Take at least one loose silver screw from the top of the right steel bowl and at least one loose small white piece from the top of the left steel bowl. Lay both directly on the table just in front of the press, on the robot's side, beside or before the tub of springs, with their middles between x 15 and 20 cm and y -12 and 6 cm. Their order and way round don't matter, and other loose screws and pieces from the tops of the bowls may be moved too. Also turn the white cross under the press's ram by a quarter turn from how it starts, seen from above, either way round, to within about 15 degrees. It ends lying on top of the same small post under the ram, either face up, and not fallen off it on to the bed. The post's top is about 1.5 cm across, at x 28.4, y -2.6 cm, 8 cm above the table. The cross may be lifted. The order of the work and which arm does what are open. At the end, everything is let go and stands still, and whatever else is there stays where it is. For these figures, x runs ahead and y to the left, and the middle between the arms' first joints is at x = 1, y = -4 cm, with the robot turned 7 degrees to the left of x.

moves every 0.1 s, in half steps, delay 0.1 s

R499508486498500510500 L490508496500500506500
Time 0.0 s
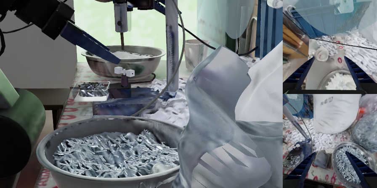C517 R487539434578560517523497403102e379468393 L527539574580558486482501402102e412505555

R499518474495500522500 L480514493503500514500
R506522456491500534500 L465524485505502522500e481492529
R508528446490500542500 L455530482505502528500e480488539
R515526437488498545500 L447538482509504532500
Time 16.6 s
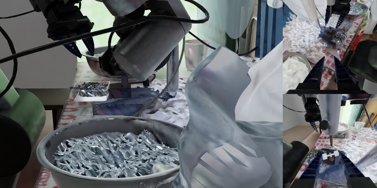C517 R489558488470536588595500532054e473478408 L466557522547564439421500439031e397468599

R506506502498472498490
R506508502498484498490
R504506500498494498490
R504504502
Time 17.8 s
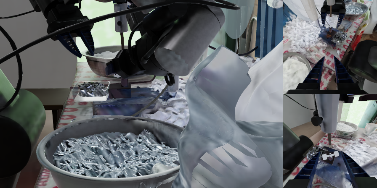C517 R490559488458538583589500545071e475483428 L466557522547564439421500439031e397468599

hold
hold
hold
R506498490500508500500
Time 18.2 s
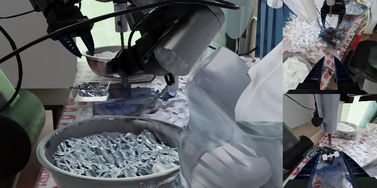C517 R490559488458538583589500545071e475482424 L466557522547564439421500439031e397468599

R509496480500518500500
R512492457500532500500e492462346
R506482446502538502500
R491482430500540502500
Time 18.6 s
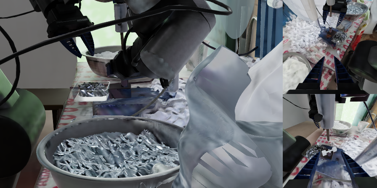C517 R492559483472539588595499531071e474478408 L466557522547564439421500439031e397468599

R483480429500540502500
R482482443498530502500
R487488467498518502500
R496490488502508500500
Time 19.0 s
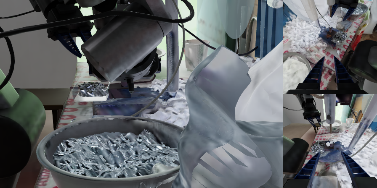C517 R490556471494540592600500507071e464471386 L466557522547564439421500439031e397468599

R500498494
hold
hold
hold
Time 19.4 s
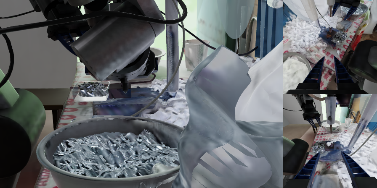C517 R490556470495539592600499506071e463470385 L466557522547564439421500439031e397468599

hold
hold
hold
hold
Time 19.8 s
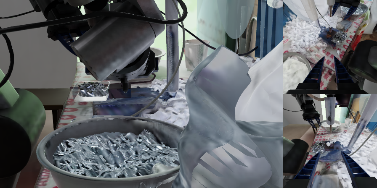C517 R490555470495539592600499506071e463470385 L466557522547564439421500439031e397468599

hold
hold
hold
hold
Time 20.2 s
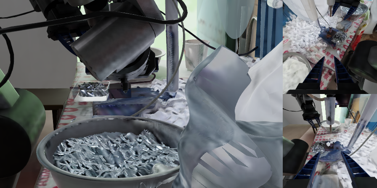C517 R490555470495539592600499505071e463470385 L466557522547564439421500439031e397468599

hold
hold
hold
hold
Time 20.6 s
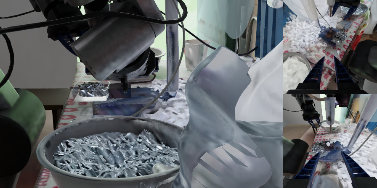C517 R490555470495539592600499505071e463470385 L466557522547564439421500439031e397468599

done
